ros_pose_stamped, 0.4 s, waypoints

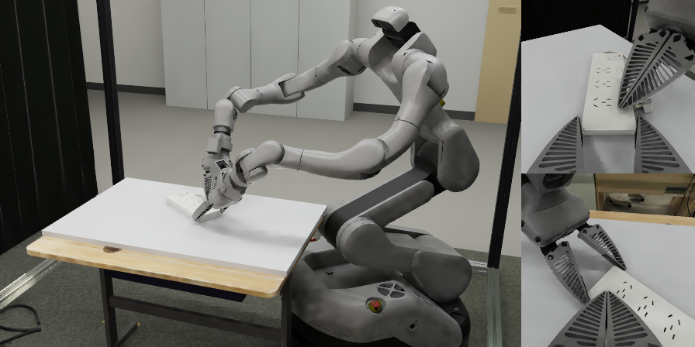R 581 -125 42, 34 54 -77, 85 -53 0, 0. L 599 -89 20, 21 -68 -70, -95 -30 0, 92. Camera 1063 1685 826, -32 -88 -34, -94 34 0
right_pose: {position: {x: 0.5806, y: -0.1247, z: 0.0418}, orientation: {x: -0.822, y: -0.457, z: -0.298, w: 0.164}}
right_gripper: {position: 0.0000}
left_pose: {position: {x: 0.5989, y: -0.0887, z: 0.0200}, orientation: {x: 0.744, y: -0.546, z: 0.310, w: 0.229}}
left_gripper: {position: 0.0922}

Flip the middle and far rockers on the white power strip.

right_pose: {position: {x: 0.5779, y: -0.1246, z: 0.0484}, orientation: {x: -0.820, y: -0.460, z: -0.299, w: 0.164}}
left_pose: {position: {x: 0.5987, y: -0.0892, z: 0.0200}, orientation: {x: 0.744, y: -0.546, z: 0.310, w: 0.229}}
left_gripper: {position: 0.0510}
